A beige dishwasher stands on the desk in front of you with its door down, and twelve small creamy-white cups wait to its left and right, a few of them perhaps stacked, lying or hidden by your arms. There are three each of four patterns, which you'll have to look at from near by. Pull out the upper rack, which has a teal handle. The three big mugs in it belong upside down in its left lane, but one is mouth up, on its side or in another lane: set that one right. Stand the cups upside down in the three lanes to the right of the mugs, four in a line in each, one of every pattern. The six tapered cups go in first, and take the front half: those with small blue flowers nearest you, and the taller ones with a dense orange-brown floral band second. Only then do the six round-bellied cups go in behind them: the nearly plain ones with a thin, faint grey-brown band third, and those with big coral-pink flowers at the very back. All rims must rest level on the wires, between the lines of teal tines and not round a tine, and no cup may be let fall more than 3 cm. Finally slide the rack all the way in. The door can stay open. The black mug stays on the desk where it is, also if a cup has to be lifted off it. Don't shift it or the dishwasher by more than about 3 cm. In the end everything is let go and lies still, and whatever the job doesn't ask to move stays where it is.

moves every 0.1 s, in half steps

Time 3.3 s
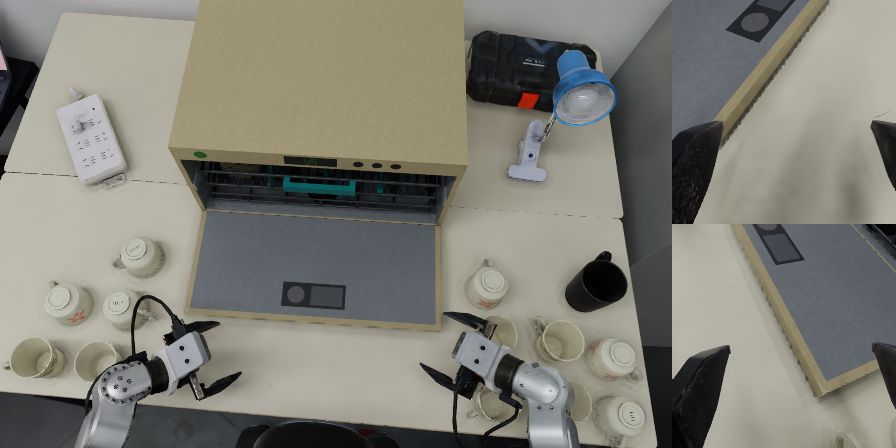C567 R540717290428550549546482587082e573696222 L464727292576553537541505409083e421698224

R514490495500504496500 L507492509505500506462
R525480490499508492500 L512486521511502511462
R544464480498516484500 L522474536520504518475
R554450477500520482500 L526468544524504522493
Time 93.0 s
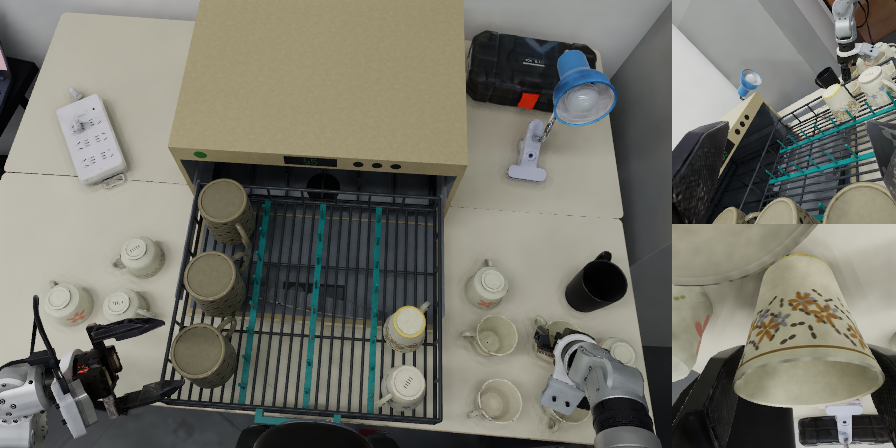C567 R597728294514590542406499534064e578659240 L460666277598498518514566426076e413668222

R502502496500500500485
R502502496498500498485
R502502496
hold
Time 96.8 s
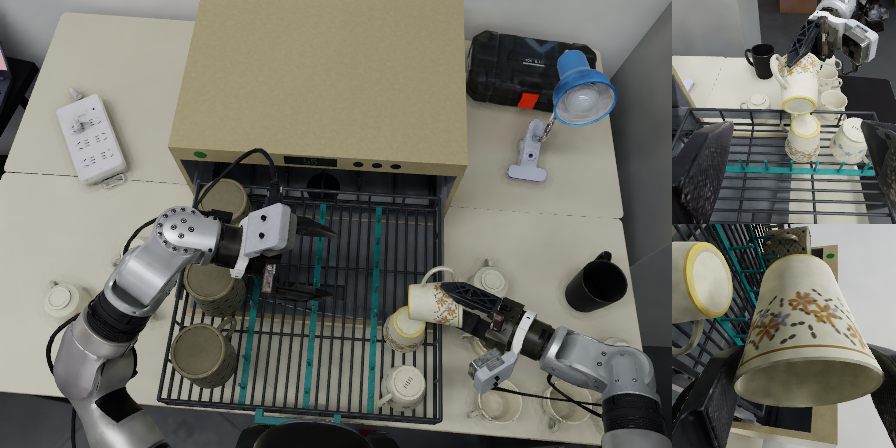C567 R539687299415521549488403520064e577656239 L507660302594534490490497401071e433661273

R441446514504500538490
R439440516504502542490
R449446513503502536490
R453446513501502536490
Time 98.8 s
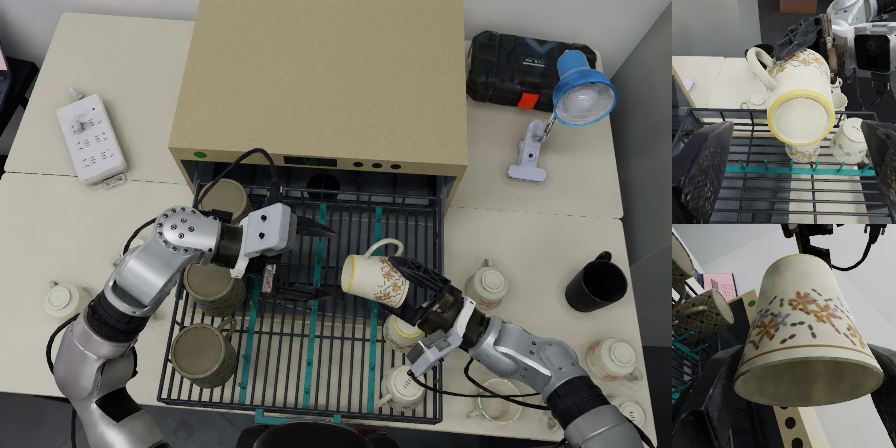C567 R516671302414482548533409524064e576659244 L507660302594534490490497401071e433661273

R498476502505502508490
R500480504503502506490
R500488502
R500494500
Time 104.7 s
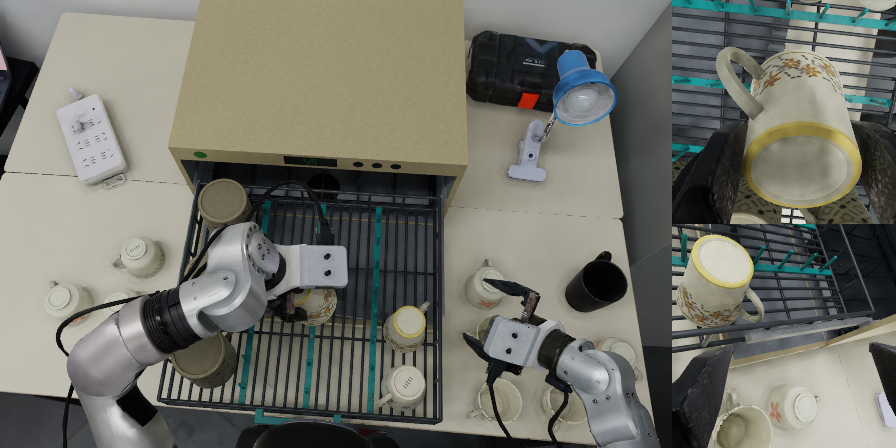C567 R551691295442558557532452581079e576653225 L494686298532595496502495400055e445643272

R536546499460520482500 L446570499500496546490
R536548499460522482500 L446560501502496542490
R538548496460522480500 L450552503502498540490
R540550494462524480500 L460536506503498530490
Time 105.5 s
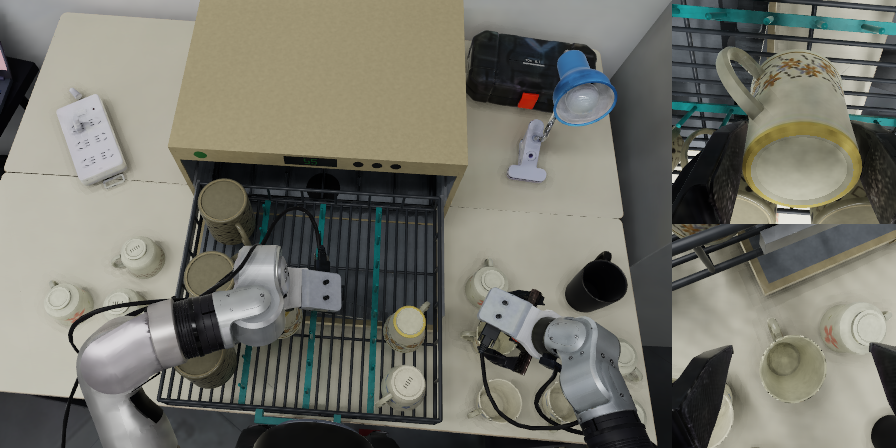C567 R560706293466588534548485586079e577655234 L483698296503600496501496400055e448642272

R543542492470524483500 L492506505
R539536492477520486500 L492502505
R535530493481516488500 L492502505
R530524495485514489500 L494500505
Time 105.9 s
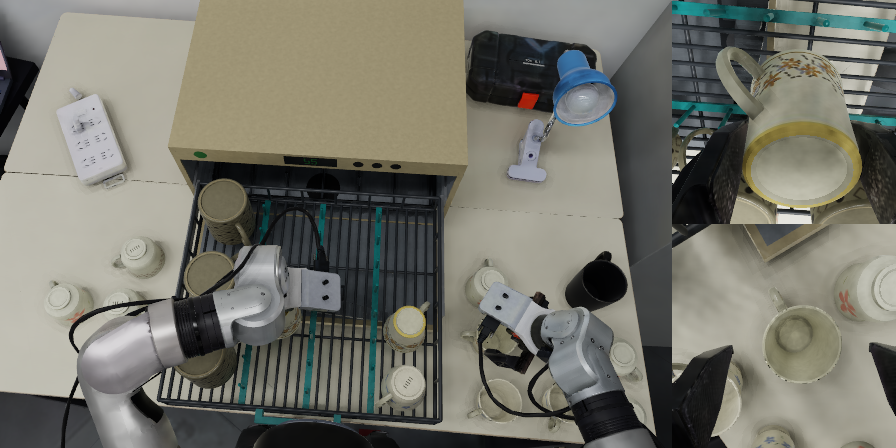C567 R564711293474594524556494583079e577656239 L483699297502600496501496400055e448642272

R528522495487512491500 L496500504
R526518496489510491500 L498498504
R522516496489508493500
R522516496489508493500e501514510
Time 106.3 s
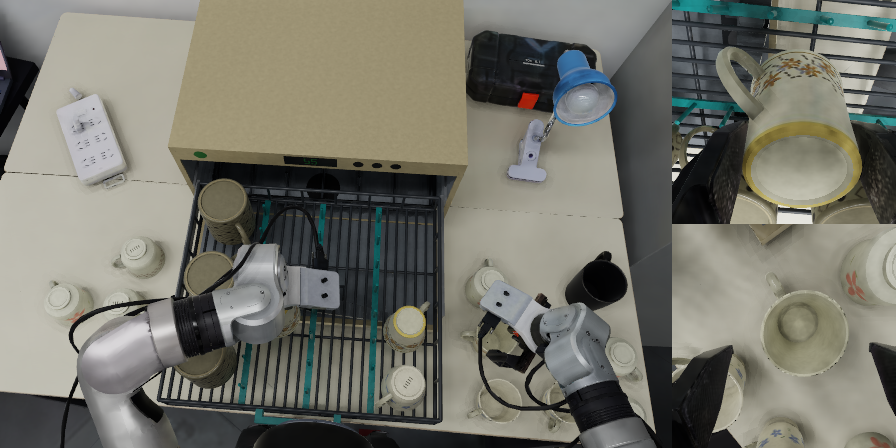C567 R565714292477596518560499580079e577657241 L482699297502600496503496400055e448642272

R524516496491508493500e501516510
R520506502497506492500
R515496509501502492500 Le503490494
R513498505501502494500 Le503490494
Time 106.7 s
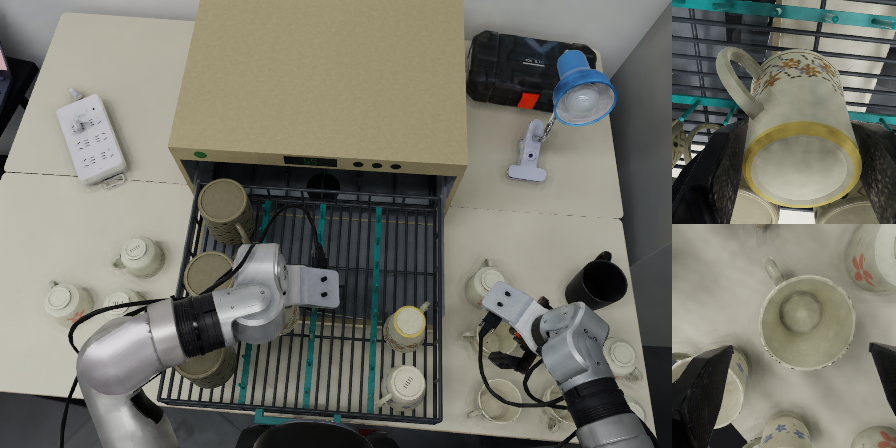C567 R567716291479597515562501579079e577659242 L482698298502600498503498400055e448641272

R510500503 L502504496
R510498503 L500506496
R510498503
R508498501
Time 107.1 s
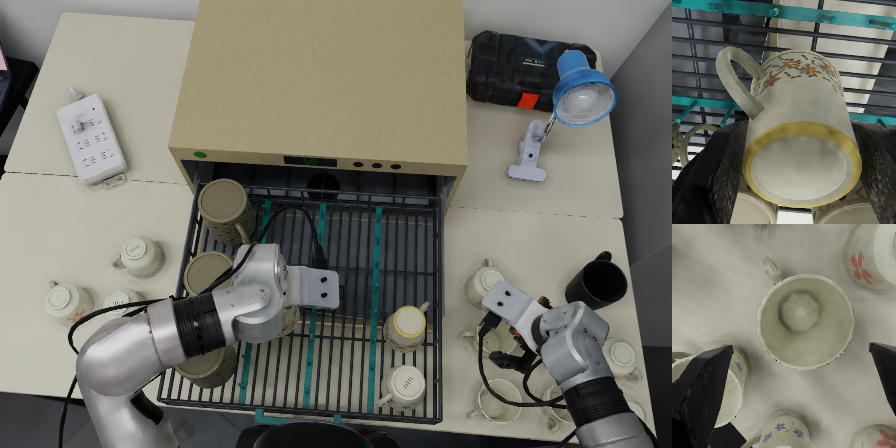C567 R567716291480597515562501579079e577659242 L482699297502600497503497400055e448641272

R508498501
R504500502
hold
hold
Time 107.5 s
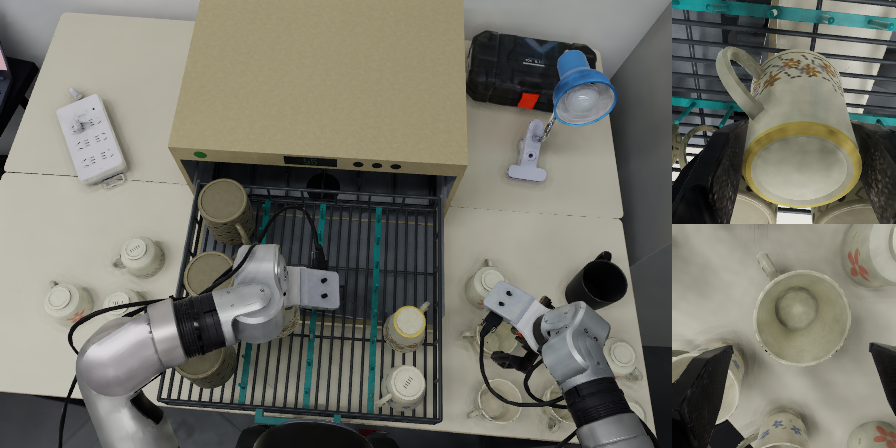C567 R568716291481597516562500578079e577659242 L482699297502600496503496400055e448641272

hold
R498514504 L500516500
R497528508498500500500 L502534500
R493540509 L502546500
R491540507 L504542500
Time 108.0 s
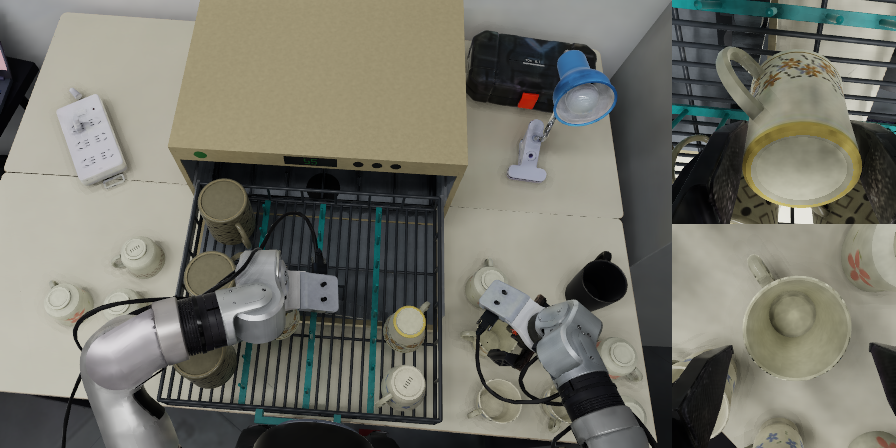C567 R567721293482597515562499579079e576660244 L482705297502600496503496400055e448644274

R492536503 L504536498
R492524503 L506524497
R492520501 L506520497
R492520501 L504518500
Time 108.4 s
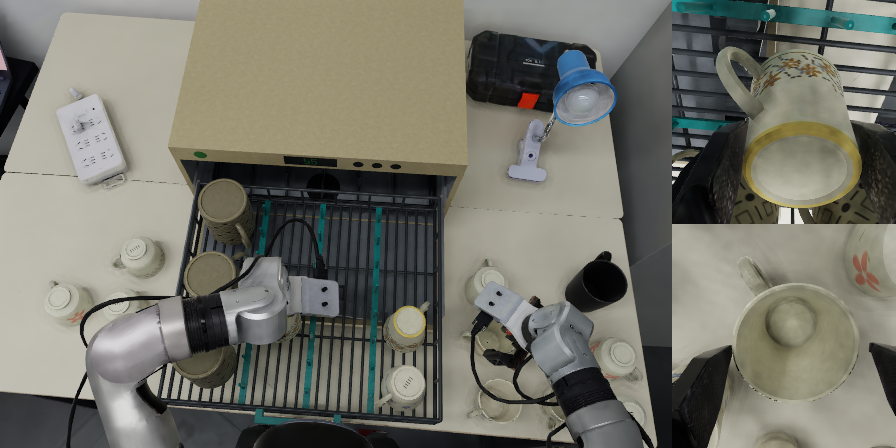C567 R567725294482597516562499579079e576662246 L482709297502600497503497400055e448647275

R492520499 L504518498
R492518499 L504516498
R494512499 L504510498
R494514499 L504512498
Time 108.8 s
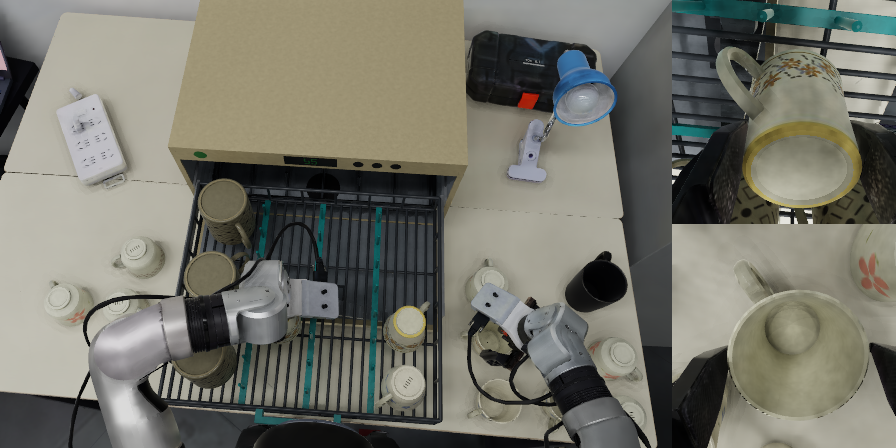C567 R566727294482597516562499579079e576663247 L482712297502600497503497400055e447648276

R494516499 L504514498
R492514497 L504512498e506498501
R494510499 L504508498e506494499
R494506497498500502470 L502508498498500500514
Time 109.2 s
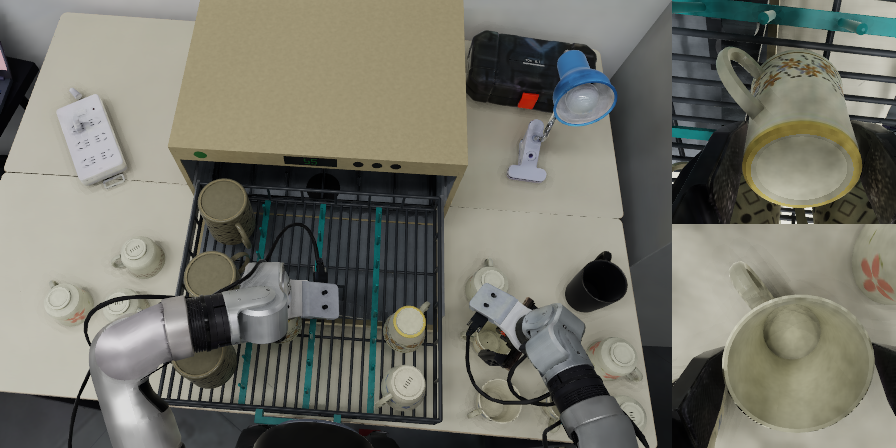C567 R566729294482597516562499579073e576664247 L482713298502600498503498400056e448648276

R494504497498500502470 L502508496498500500509
R496504496498500502481 L502506496498500500506
R495504494498500502485 L500504496
R496502496498500502485 L500504498
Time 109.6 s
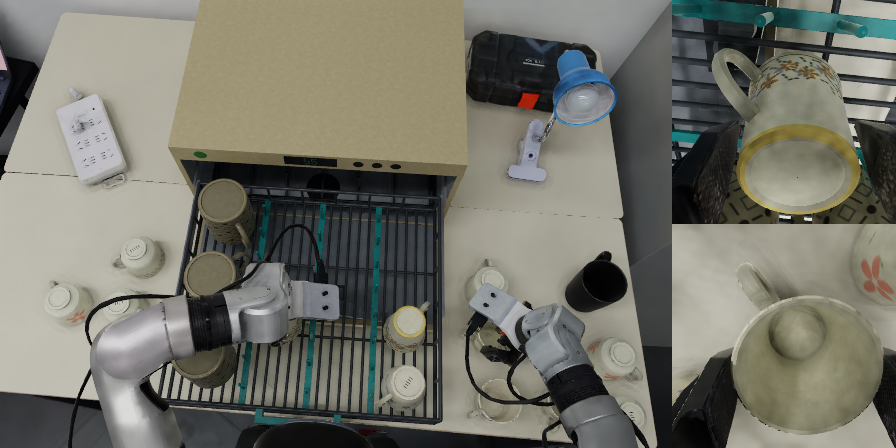C567 R566729294482597516562499578064e576664247 L482714297502600497503497400064e448648276

R496502496498500502485
R498502496
R498502496
R498502498
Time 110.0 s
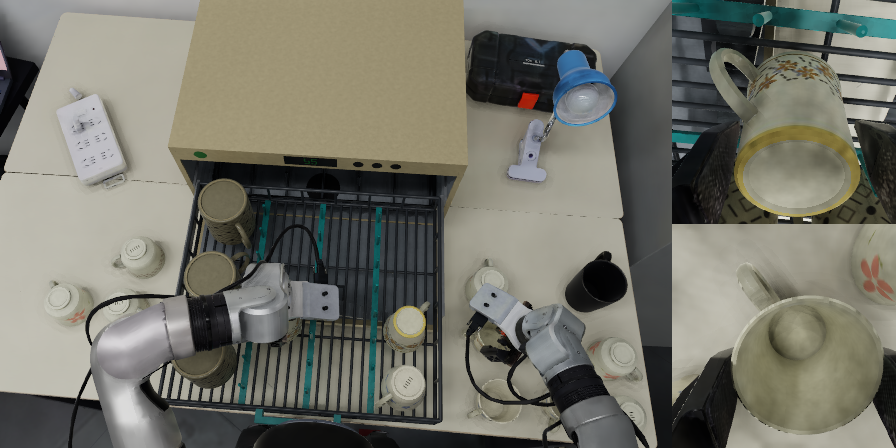C567 R566729294482597516563499578064e576664247 L482714297502600497503497400064e448648276

hold
R500490498 L502488500
R500478498 L500476500
R498458500498500504490 L500452502
R501438510503502506490 L496438504
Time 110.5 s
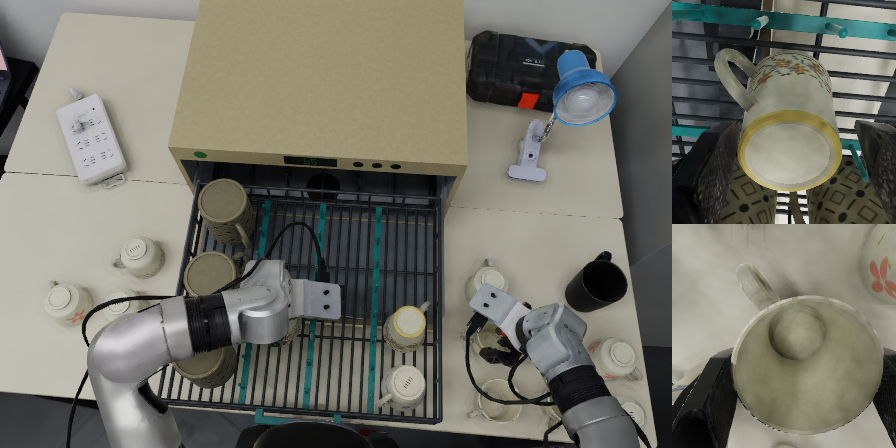C567 R565725293479597513562503578064e576663247 L483709297502600496502496400064e448645275

R499424514506508518490 L499430506501500492500
R498416516507512527490 L501432506500500482500
R494406521508516537490 L509436507501500468506
R486400523510516541490 L517438506500502460506
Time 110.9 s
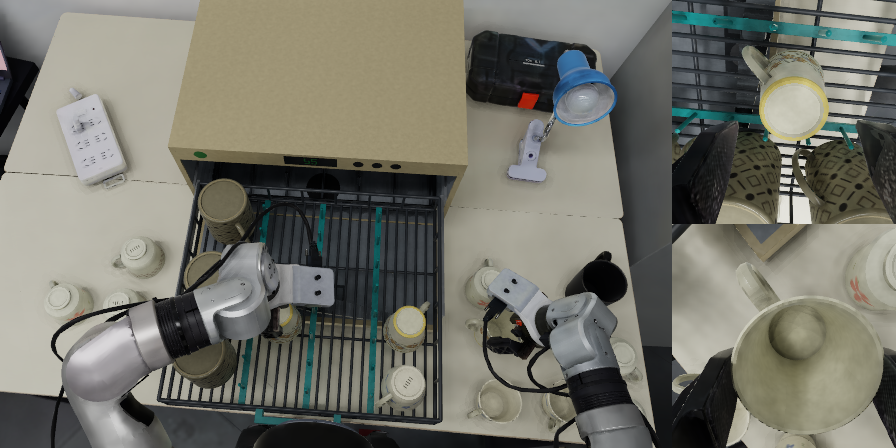C567 R564712295465592516566512574064e576660245 L484697297515599496503496400067e444641270

R486398523512516543490 L531434507500504454500
R486400521512514545490 L541430504499508452500
R484402520513514547490 L547428506499508452500
R484402520513512547490 L549428505499506452500
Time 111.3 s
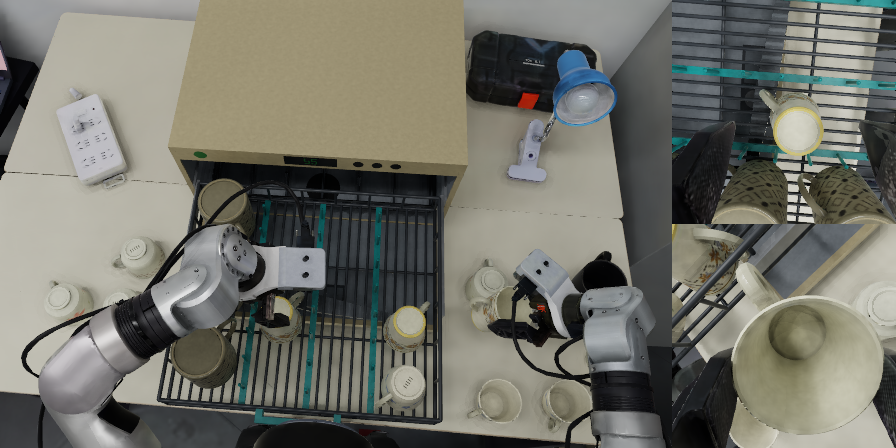C567 R562697298444580524567526569064e576658245 L491685299540591495499496400069e439641268

R480406518515510547490 L555428507497506452500
R480408518515510547490 L557426507497506450500
R475412516515508547490 L561424506497506450500
R476414518517508547490 L563422504497506450500
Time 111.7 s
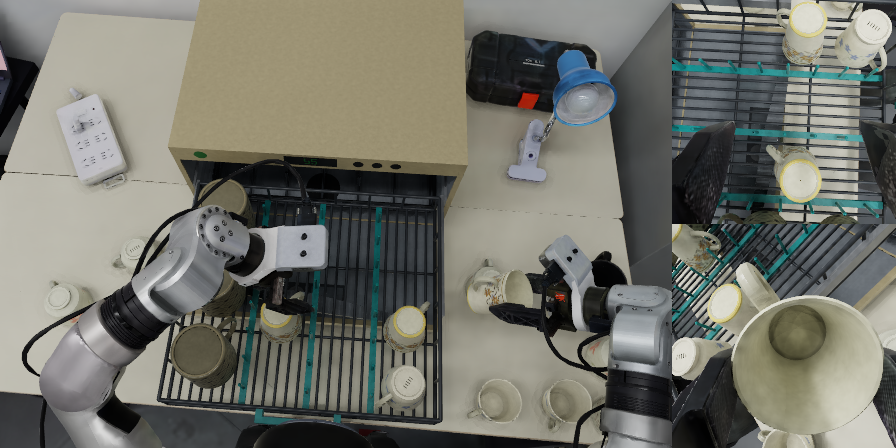C567 R559684300427561532563540567064e576657245 L501673300563577492495494400069e439643269

R473420517517506547490 L565422506497504450500
R471422515517504549490 L565422506497504450500
R469428511517502549490 L567422504497504450500
R467430511519500548490 L567420504499504450500
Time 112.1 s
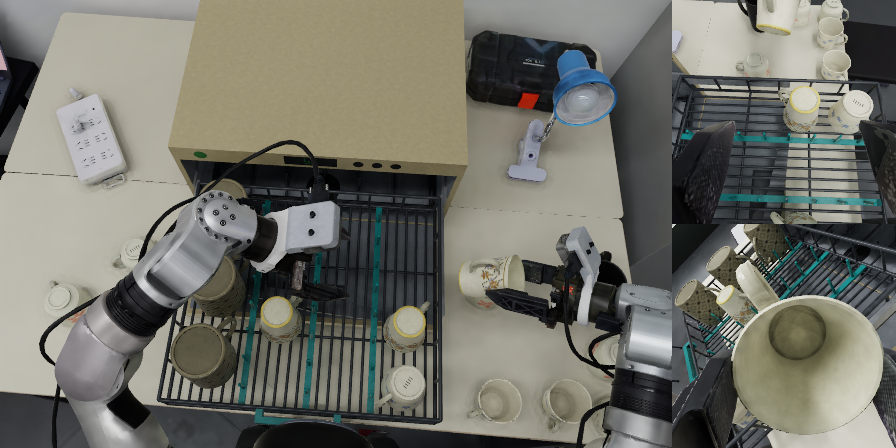C567 R554674302415537538552550569064e576658245 L512661301582557490491494401069e442644271

R465432509521498548490 L558426502499502452500
R465434509521498548490 L552430501500502456500e514520519
R463438508521494548490 L538446498501502466500e511518515
R460440506523494548490 L528454497502502476500
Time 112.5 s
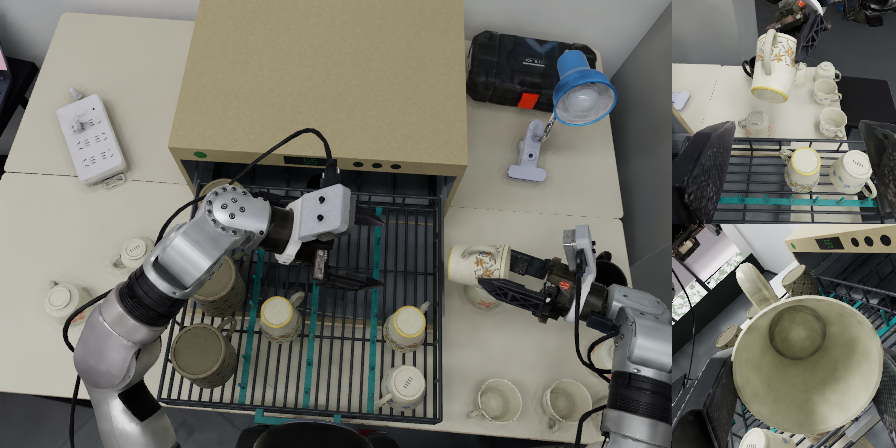C567 R549667304409510539538557573064e576660245 L521651302592538489490496401069e445647274

R458444504522492546490 L510470499503500486500
R458444500522490546490 L508482497501502492500
R458446498522488546490e503540506 L504488496
R457450496522488546490e501550506 L502492496
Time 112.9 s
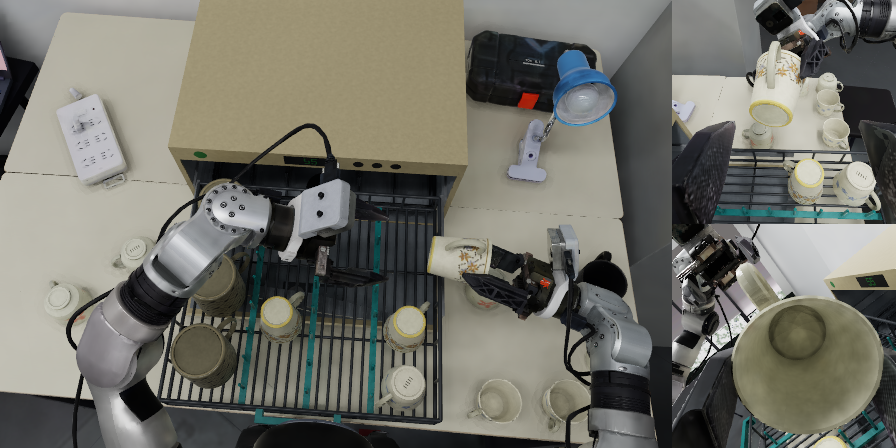C567 R542664304408483534518560578064e577666246 L522649303593534490490497401069e445647275

R457444490524488546490 L502492496
R460434486526490542490 L501492494
R473448487519492530490 L502494496
R481452486516496523490 L502494496
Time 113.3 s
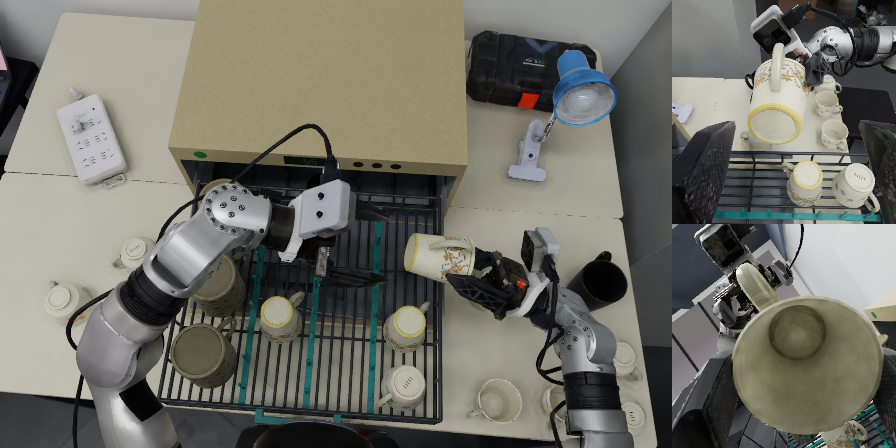C567 R536660303412461527501556583064e576675247 L522648302594533489489497401069e445647275

R485454485514498517490
R484458483512496517490
R487460485511496515490
R491464487509498513490
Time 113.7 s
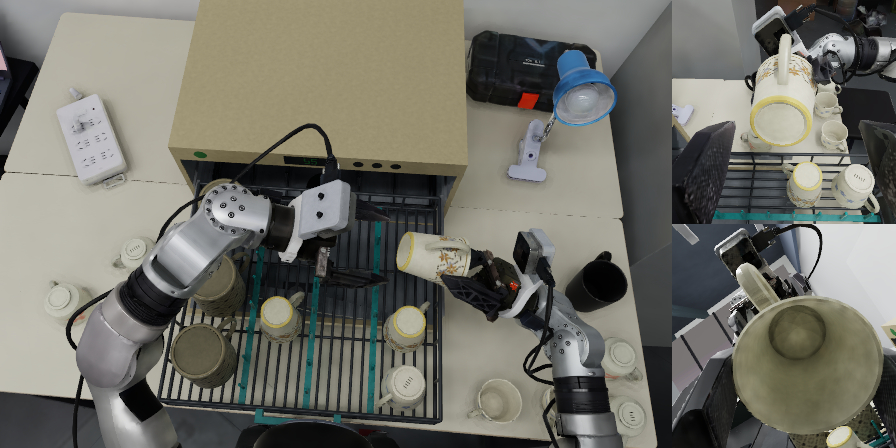C567 R534656302415453525496553585064e576679246 L522648302594533489489497401069e445647275

R493466487507498509490
R493466487507498507490
R495466486509498507490
R497474488507500505490
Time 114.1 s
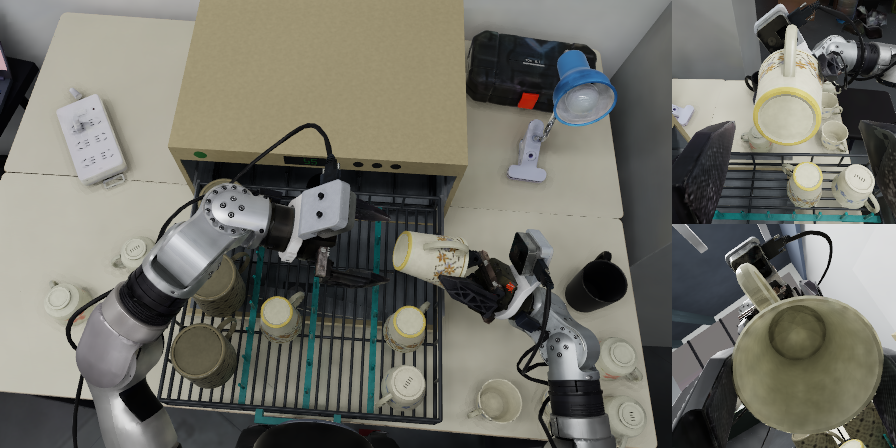C567 R533654301417449524493552585064e575682246 L522648302594533489489497401069e445647275

R499478490506500503490e496510500
R499482492506500501490
R499484492506498501490
R499490494
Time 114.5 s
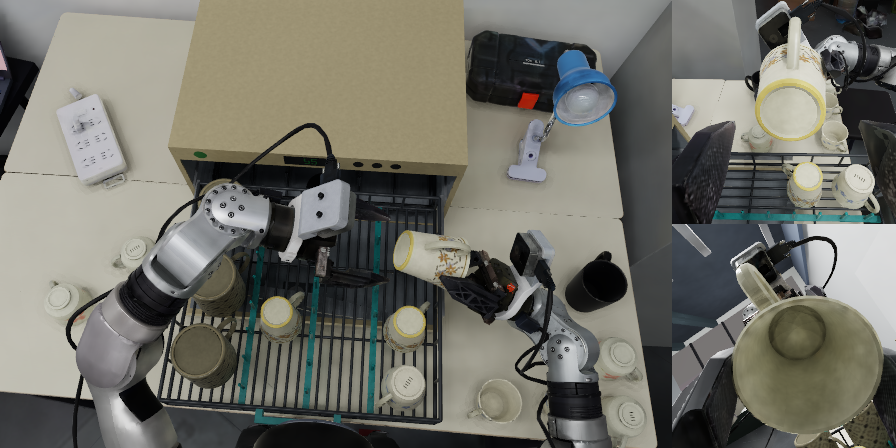C567 R533653300418448524492551585064e575683246 L522648302594533489489497401069e445647275

R499490494
R500490496
R500492496
R500494498
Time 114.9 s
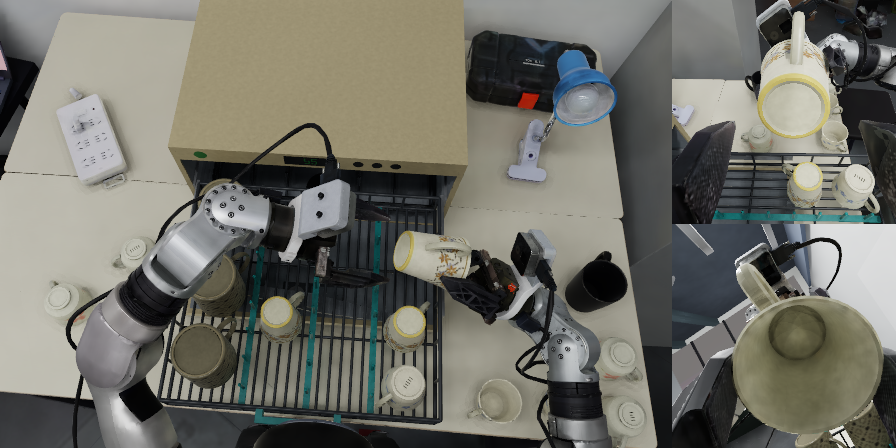C567 R533652300418447523492550586064e574683246 L522648302594533489489497401069e445647275

R500498498
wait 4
L514506499
L528510499498502504500
L538514496
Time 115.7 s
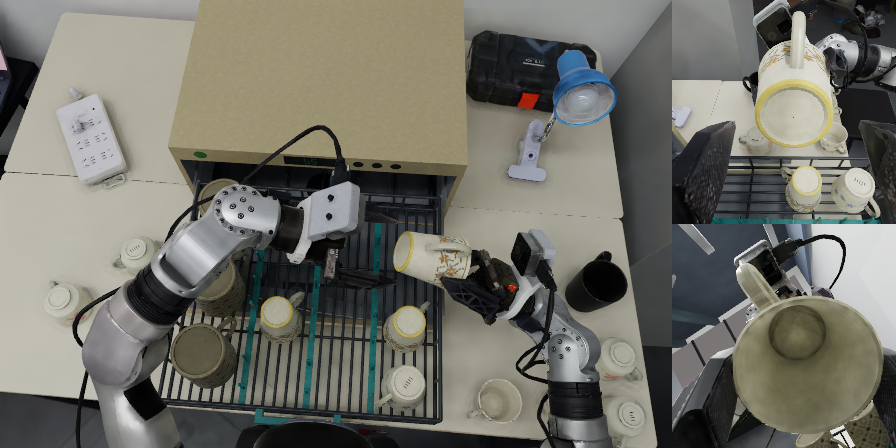C567 R532651300418447522492550586064e574683246 L525648301593534487488497401069e447647275

L536514501
L527516505
L520512504
L516510502
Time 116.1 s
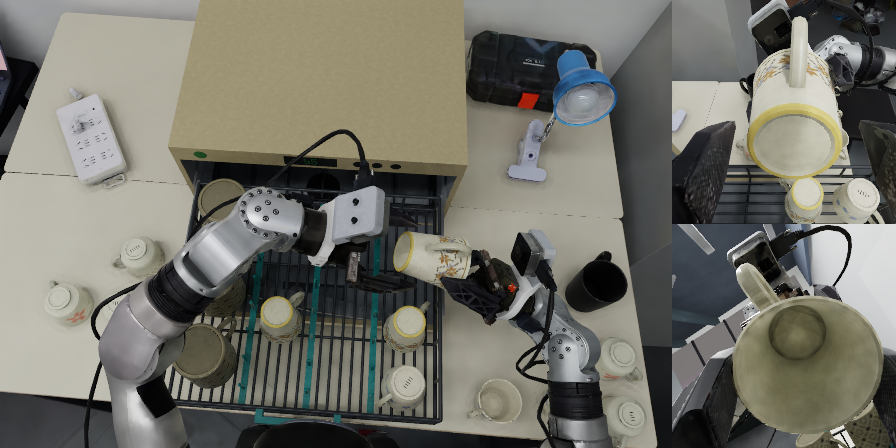C567 R532651300418447522492550586064e575683246 L530650301593535487488497401069e451647276

L514510503
L516512500
L514510503
L512510501
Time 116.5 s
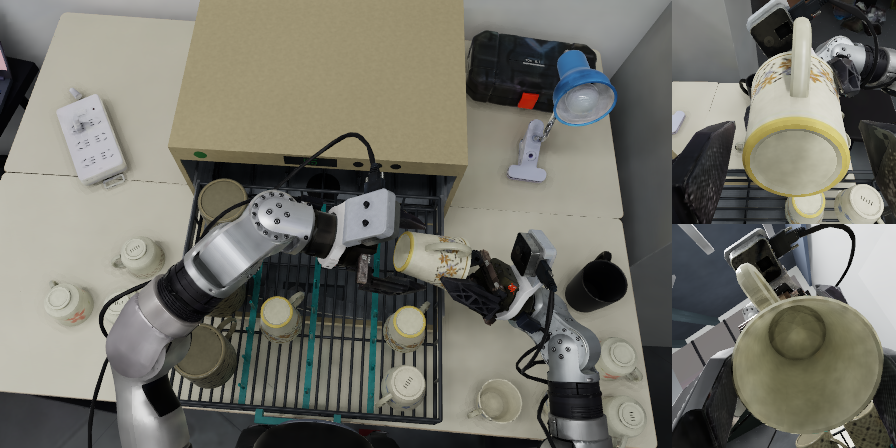C567 R532651300418447523492550586064e575683246 L533651301593535488488497401069e452648277

L512508501
L508508501
L508506501
L502504502500500500470
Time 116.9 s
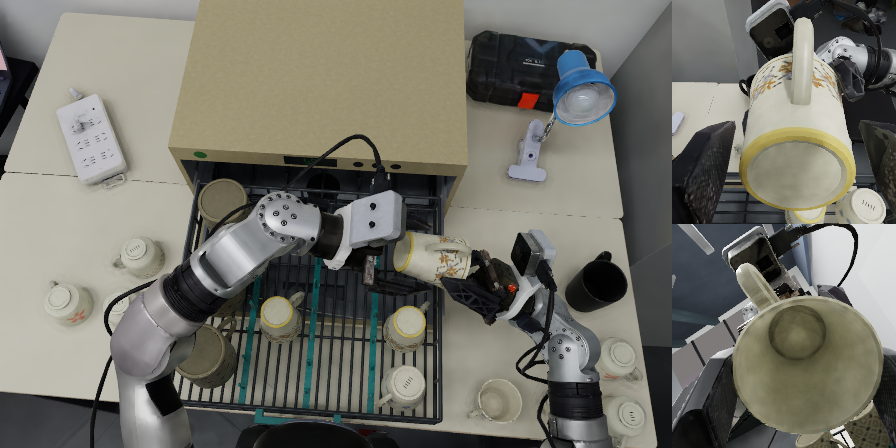C567 R532651300418447523492550586064e575683246 L534652301593535488488497401064e453648277

L502504502500500500470
L498504502500500500481
L498504502500502500485
L498504502500502500485
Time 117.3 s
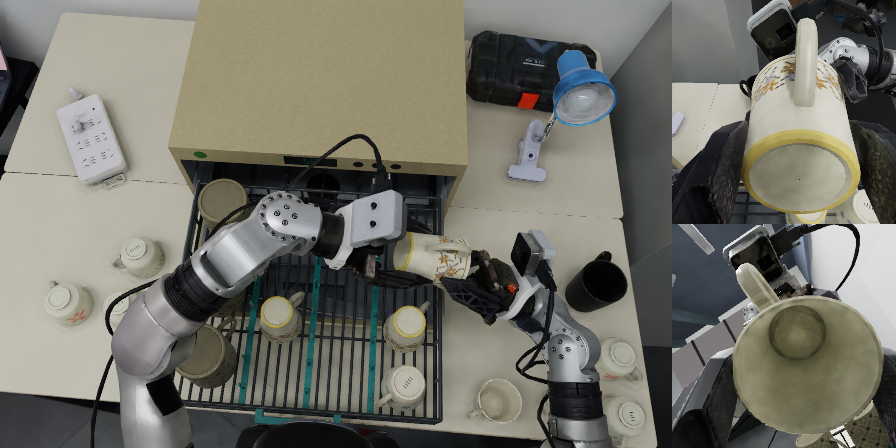C567 R532651300418447523492550586064e575683246 L535652301593534488488497401055e453648277

L500504502500500502485
L500502500
hold
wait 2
R500500500500500500514
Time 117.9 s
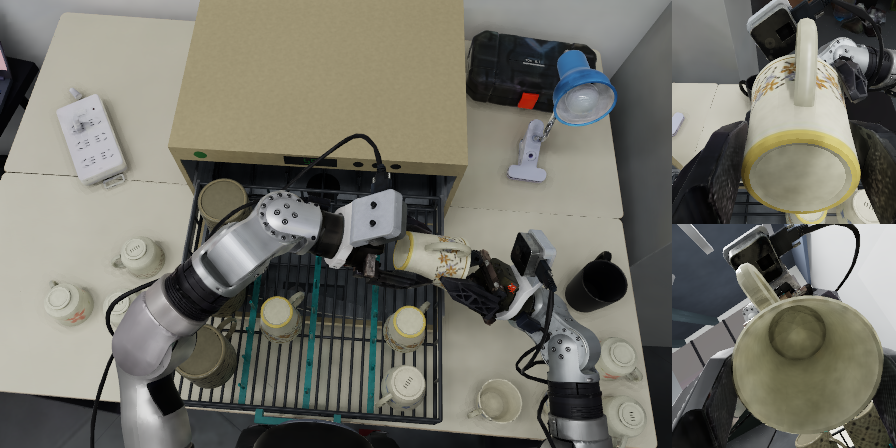C567 R532651300418447523492550586065e575683246 L535652301593535487488496401055e453648277

R500500500500500500511
R500500502500502500508
L500494502
L500494502
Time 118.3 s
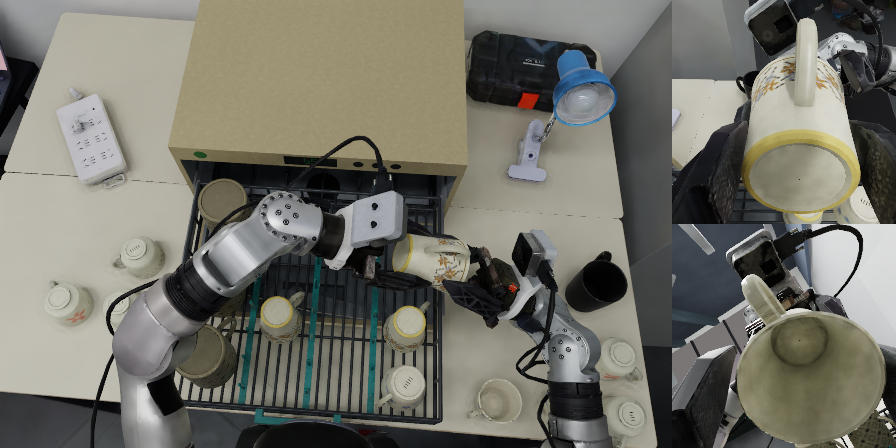C567 R533651300418447523492549587074e575683246 L534653301592536487488495401055e454648277

L500494500
R508508497 L500496500
R518514494 L500496500
R537524490 L490492501
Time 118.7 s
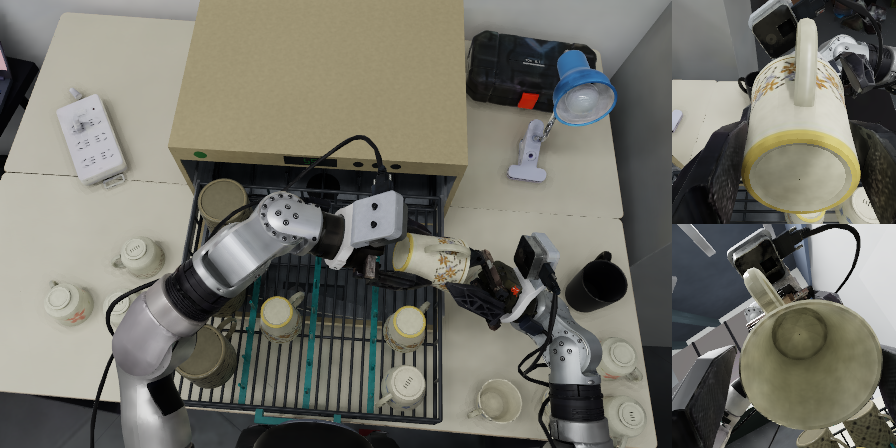C567 R534653299419446523491549587074e575683245 L534653301593536487488496401055e453648277

R551534489e499514490 L478488502
R549540487501504486500e501512488 L472492501501502508490
R541542484504506476500 L472498499500502518490
R534544481504510461506 L468514499499500530490
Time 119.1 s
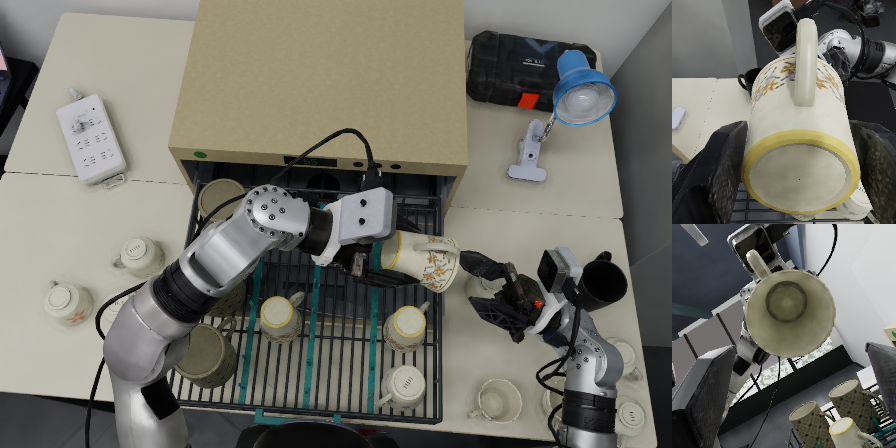C567 R542659296415453524497549587075e576684242 L530650300591540486486497401055e453645276

R532546479506514457506 L462524502500498538490
R532546475506516455500 L458538502500498544490
R530542473506514455500 L458546502501496548490
R529540471506514453500 L458560502499494550490
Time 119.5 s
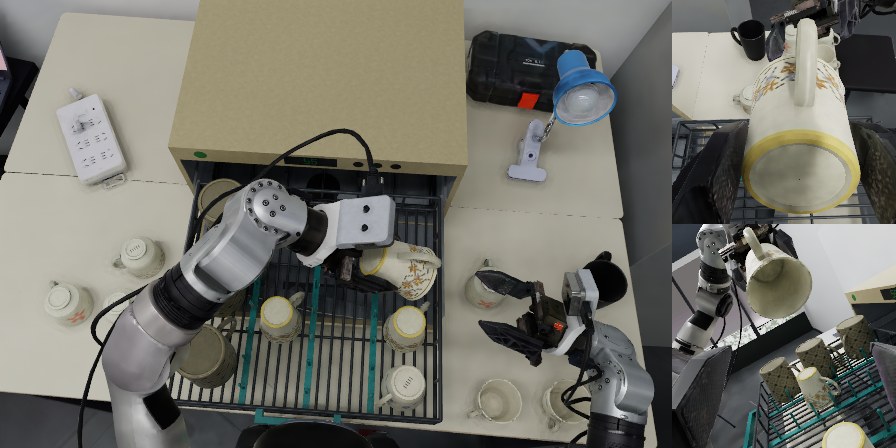C567 R548667292408475532518546587080e579679235 L524655299579561487486496401055e455640273

R531540471504514453500 L458566502501494552490
R533542469504512453500 L460574502501494552490
R533540467504512453500 L462578500503494552490
R533544467502510454500 L464584497503492552490
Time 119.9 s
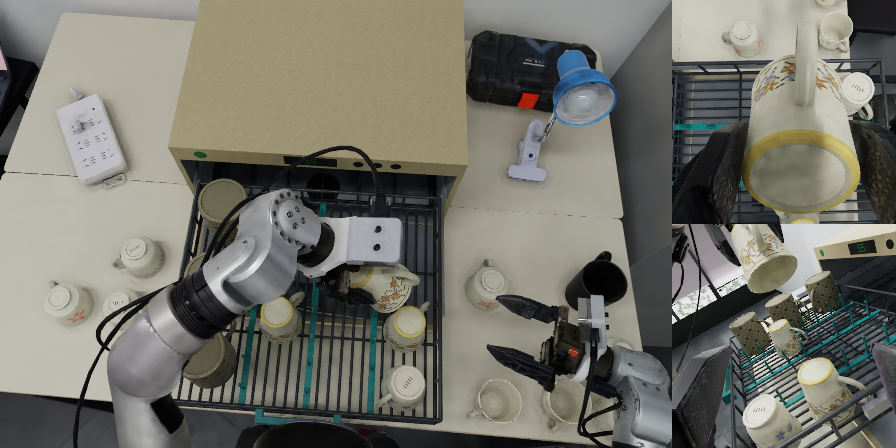C567 R553675286408501539536540584080e580674226 L518667298558580489488495401055e457638272

R531544465502508454500 L464586497503492550490
R531546467501506452500 L468588497503490550490
R533552467499506450500 L468588499505490550490
R533556469497504450500 L470588499505490552490
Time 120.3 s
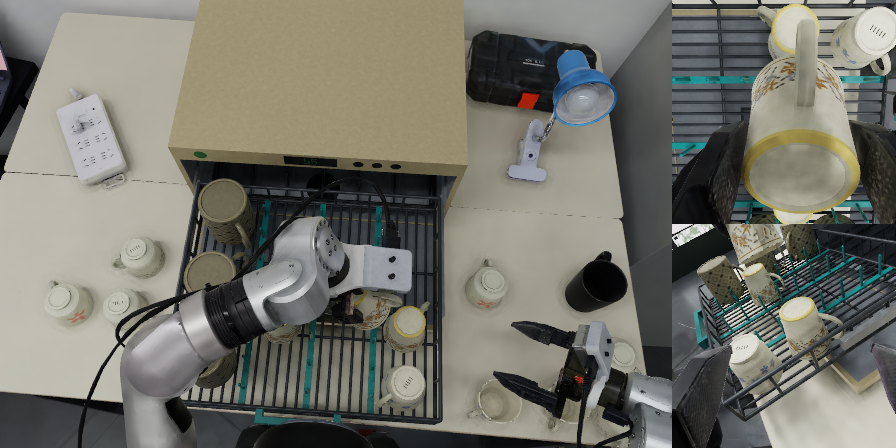C567 R558684279413526542549531581080e580671219 L513683296534594491491494401055e462638272

R533562469495502452500 L468586501507488552490
R533568469495502450500 L470574503506488546490
R535574467493500450500 L470564505506488542490
R535578467493500450500 L474548506505490532490
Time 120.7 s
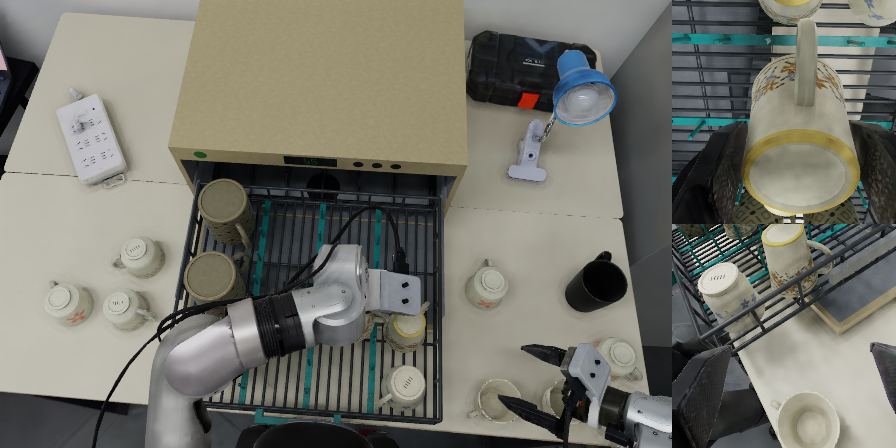C567 R563696274424550541556520580080e579670214 L509695294509599495494495400055e469639272

R535580467493500450500 L479536508504490524490
R524554478495500466500e496486480 L483518512503490514490
R522550480495498468500e497482486 L485510511503492508490
R520550482495498470500 L487504511502494504490
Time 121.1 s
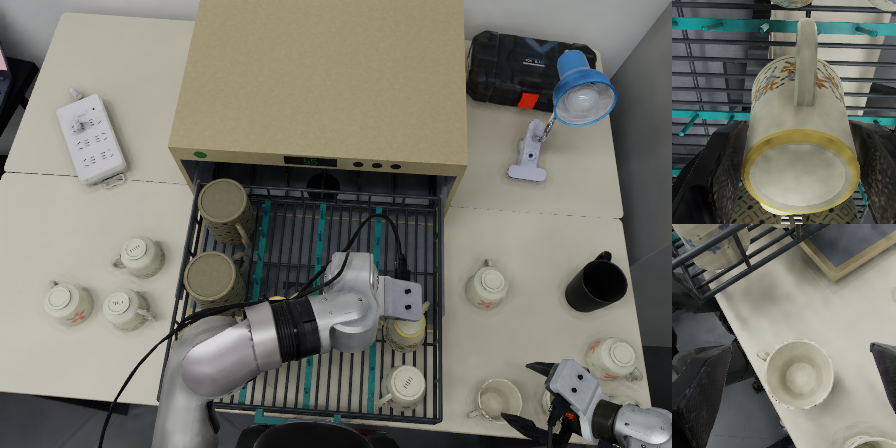C567 R566706269435566538558511581080e578669211 L508698294503600496496496400055e472640272

R520552480495500470500 L489504509502494504490
R520550480493500473500 L489504509502494504490
R518544480494500478500 L489504509502494504490
R516538482494500482500 L491504509
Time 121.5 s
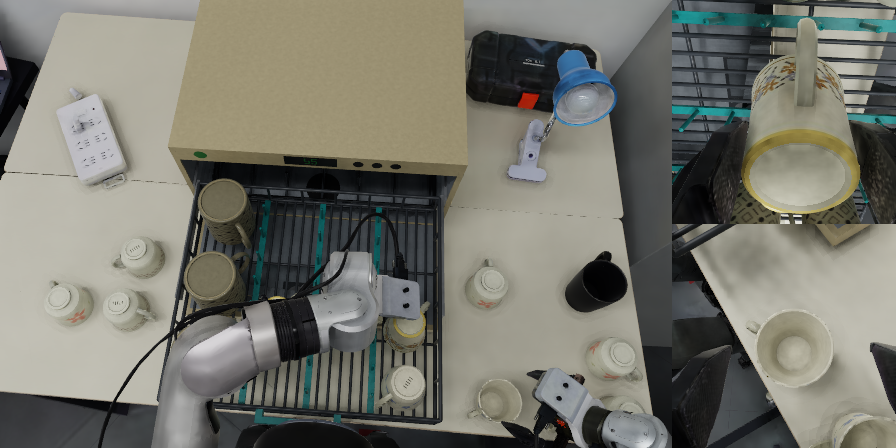C567 R568712267444575536558504581080e578669209 L507698295502600496498496400055e472640272

R515532485494502484500 L495502507
R513528485495500486500 L496502504
R511522487495502490500 L498500502
R511522487495502490500
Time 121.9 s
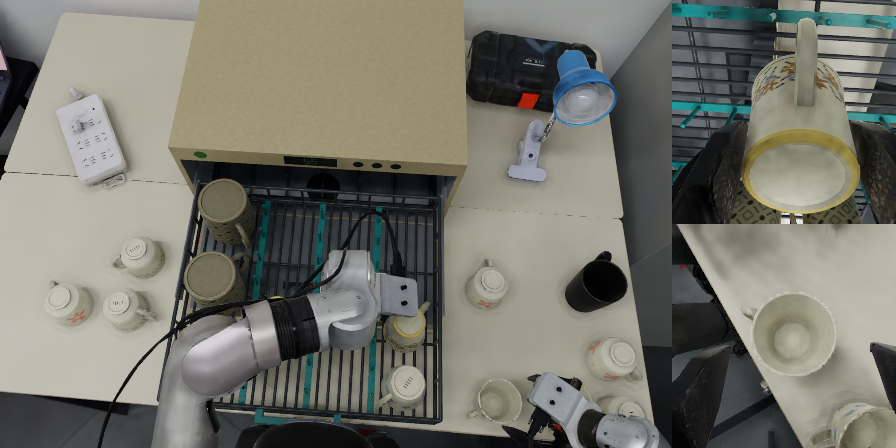C567 R569716266449578535558501582080e577669208 L507698296501600497499497400055e472640272

R511524485495502490500
R513526485495502488500
R511522487495502492500
R509514489495502494500
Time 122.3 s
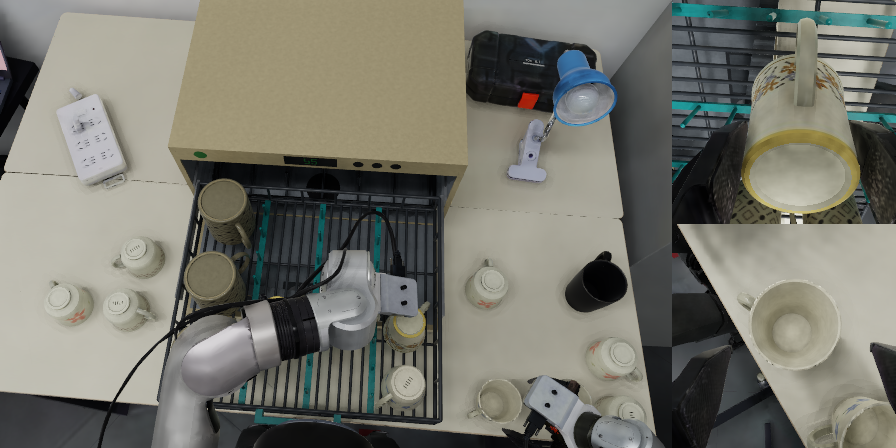C567 R569718265452581535558499582080e577669208 L507698296501600497499497400055e472640272

R507510489
R507508491
R509508491
R509508491
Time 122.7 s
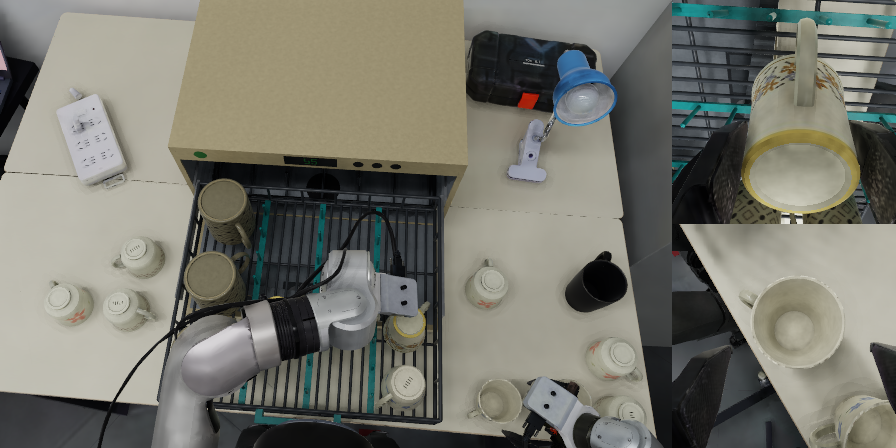C567 R569719265453581534558499582080e577669208 L507698296501600497499497400055e472640272

R507506493
R506504497
R504502498
hold
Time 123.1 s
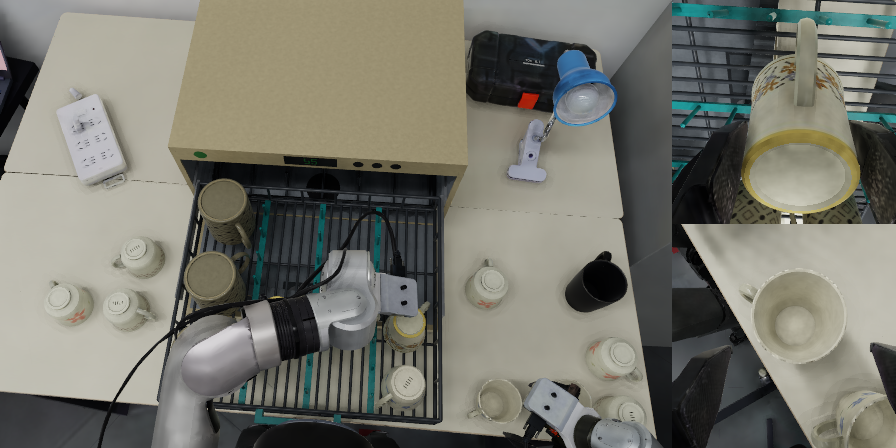C567 R570719264453582533558500581080e577669208 L507698296501600497499497400055e472641272

hold
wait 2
R493512507 L502518498
R487526513 L504536498
R481538514 L505548493
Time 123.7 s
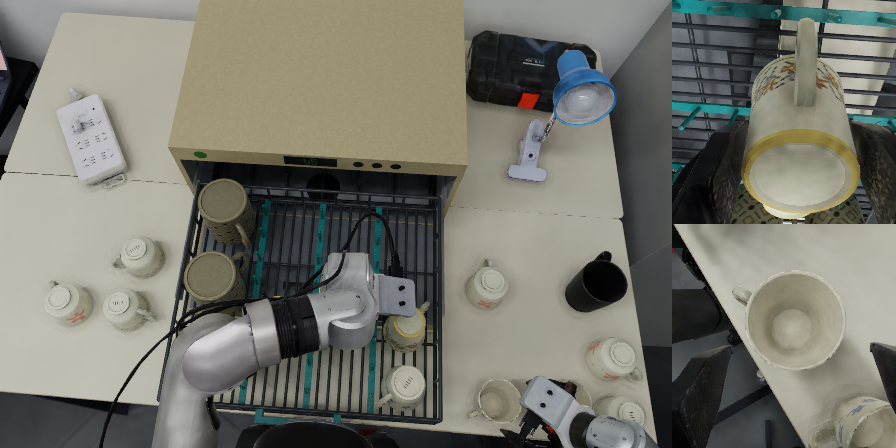C567 R569721266454582534558499581080e577669209 L506702296501600498500498400055e472642274

R481540510 L509548491
R480536506 L509540491
R486524503 L507528491
R488520503 L505522491
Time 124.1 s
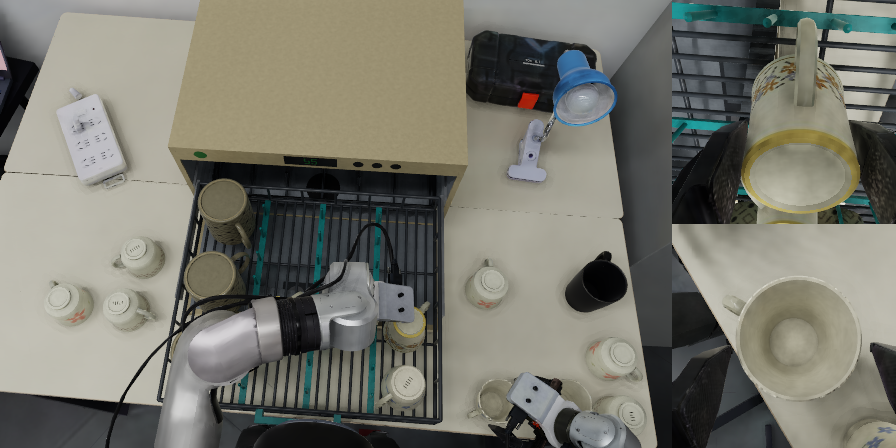C567 R567726267454582534559499581080e578670211 L507708296501600498500498400055e472647276

R490516505 L505522491
R490516505 L505522491
R490516503 L507520491
R494512501 L507514491e504498498
